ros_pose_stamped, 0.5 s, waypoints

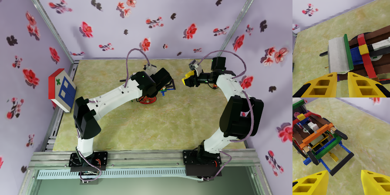R 408 -240 187, 44 72 -53, 79 -59 -14, 43. L 350 14 240, 75 23 -62, -6 -91 -42, 14. Camera -106 -5 847, 50 -1 -86, -1 -100 0
right_pose: {position: {x: 0.4082, y: -0.2401, z: 0.1866}, orientation: {x: -0.796, y: -0.362, z: -0.403, w: 0.272}}
right_gripper: {position: 0.0432}
left_pose: {position: {x: 0.3500, y: 0.0143, z: 0.2403}, orientation: {x: -0.892, y: 0.115, z: -0.396, w: 0.183}}
left_gripper: {position: 0.0139}

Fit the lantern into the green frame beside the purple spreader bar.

right_pose: {position: {x: 0.4199, y: -0.3073, z: 0.1737}, orientation: {x: -0.875, y: -0.176, z: -0.426, w: 0.148}}
right_gripper: {position: 0.0444}
left_pose: {position: {x: 0.3299, y: 0.0140, z: 0.2612}, orientation: {x: -0.919, y: 0.126, z: -0.368, w: -0.058}}
left_gripper: {position: 0.0132}
